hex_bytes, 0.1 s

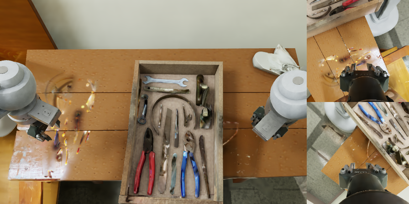R 315 805 253, 9 99 6, -69 2 73, 39. L -293 805 248, 0 100 0, -42 0 -91, 40. Camera 943, 0 92 40, 100 0 0

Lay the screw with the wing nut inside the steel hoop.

7626C680C80F8429579B88008008008008008009A7
